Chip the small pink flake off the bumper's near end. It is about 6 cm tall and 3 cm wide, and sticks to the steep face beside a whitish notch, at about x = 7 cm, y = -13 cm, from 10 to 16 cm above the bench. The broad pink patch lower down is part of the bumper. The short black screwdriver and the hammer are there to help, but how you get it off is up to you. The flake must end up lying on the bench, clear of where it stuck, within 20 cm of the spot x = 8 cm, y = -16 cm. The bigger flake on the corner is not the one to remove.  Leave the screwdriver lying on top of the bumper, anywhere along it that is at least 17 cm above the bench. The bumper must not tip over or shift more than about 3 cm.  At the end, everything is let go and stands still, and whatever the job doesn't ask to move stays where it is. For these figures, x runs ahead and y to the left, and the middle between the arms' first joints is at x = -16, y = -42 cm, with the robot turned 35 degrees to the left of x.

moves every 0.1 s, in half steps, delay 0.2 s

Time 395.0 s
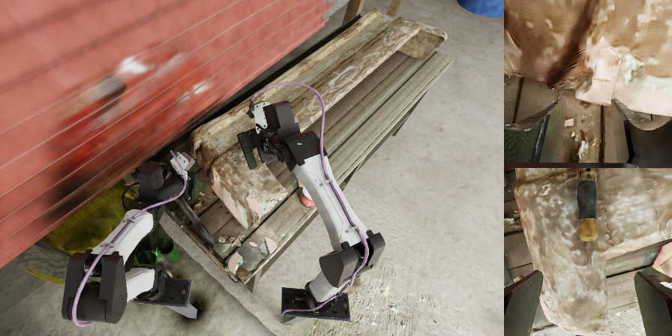C557 R512668371464571561586499551086 L465706368566531568573491433043

R496502502 L530500501513518498500
R498504503 L528502500513518498500
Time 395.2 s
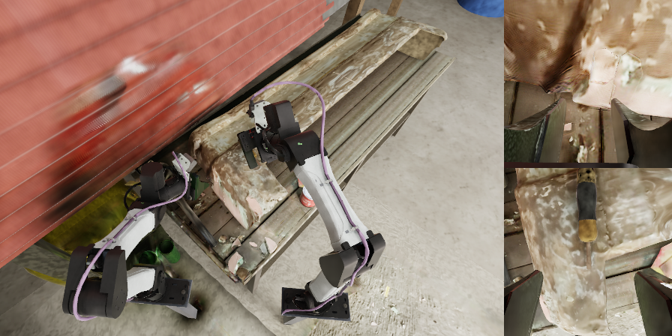C557 R512668371464570561586499552086 L467707369569529566571492430043

R499504502 L526504499511516497500
R499506502 L523502497508514498500
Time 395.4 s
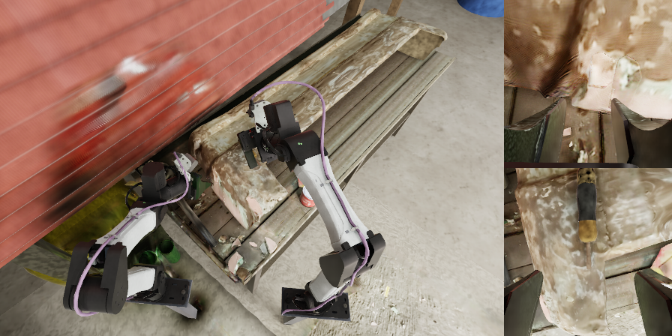C557 R512667371464570561586499552086 L468707369570528566570493429043

R499506502 L519498495508512498500
R499506502 L517494494508512498500
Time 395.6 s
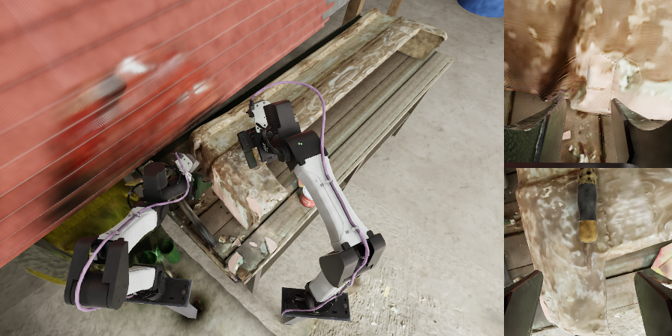C557 R512667371464570561586499552086 L469708370571528565569493428043

R499506502 L516496493505510499500
R499506502 L514500492505510499500
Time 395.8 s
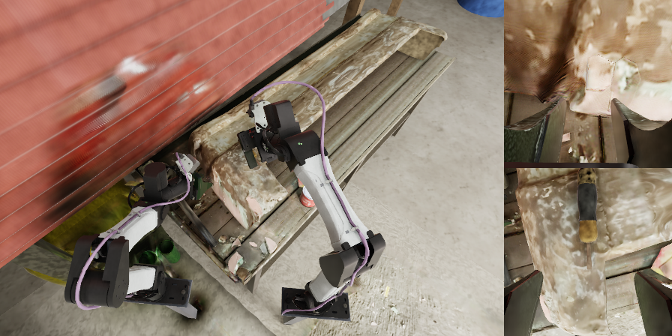C557 R512667371464570561586499552086 L469707370572527565568494427043

R499506502 L514500492504510500500
R499506502 L510502494503508499500
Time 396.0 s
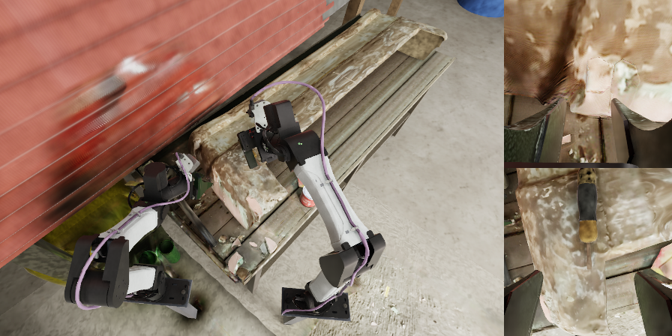C557 R512667371464570561586499552086 L469707370572526564568494427043

R499504502 L506500497
R499504502
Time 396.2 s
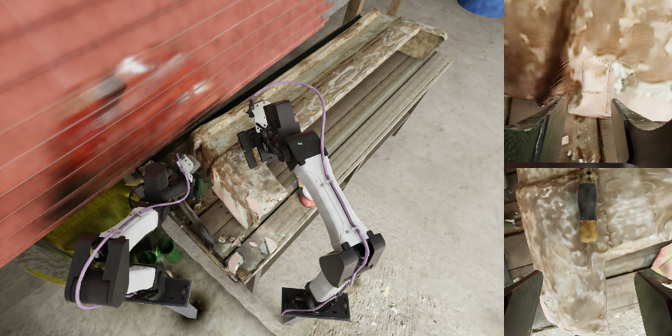C557 R512667371464570561586499552086 L470707369573526563566494425043

hold
hold
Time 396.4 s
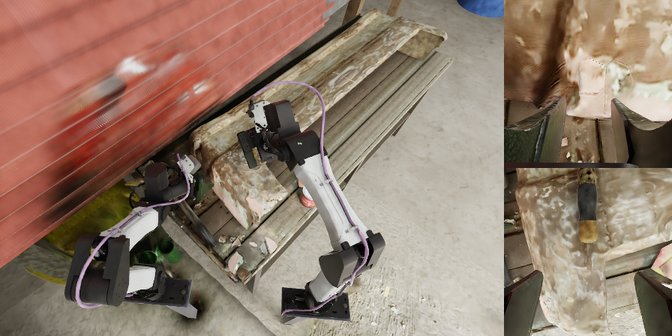C557 R512668371464571561586499552086 L471707369575525562565495424043

hold
hold
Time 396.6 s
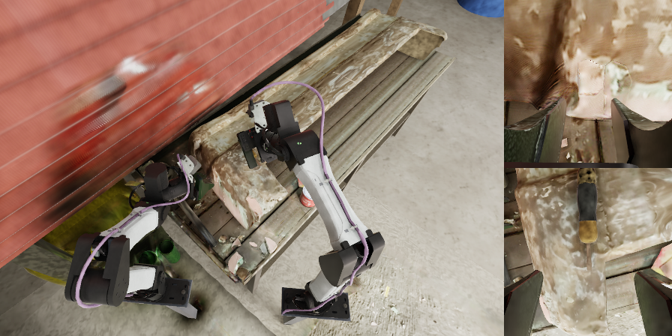C557 R512668371464571561586499552086 L471707369575525562565495424043

L506504506503500499500
L513508510504502500500
L515508513507504499500
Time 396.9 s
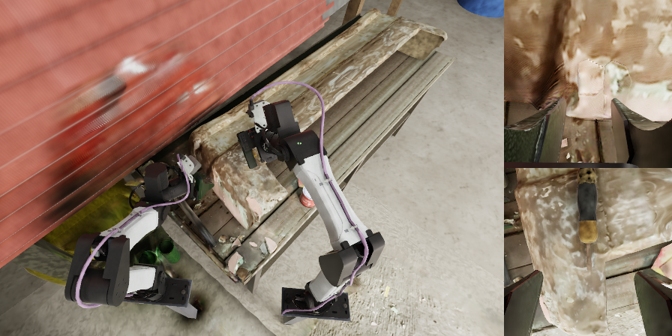C557 R512668371464571561586499552086 L471707369575524562564495424043

L514504515507504499500
L512498516510502499500
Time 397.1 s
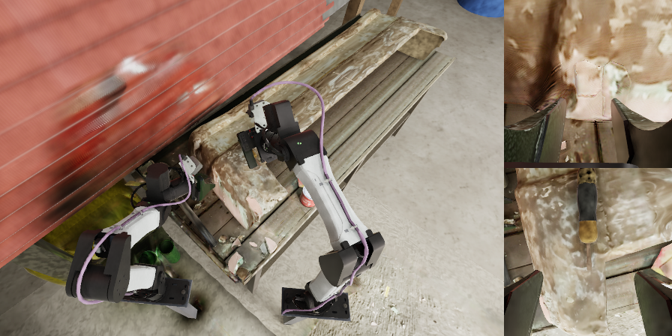C557 R512668371464571561586499552086 L472709369576524561563495423043

L513496514510502499500
L513496514510502499500
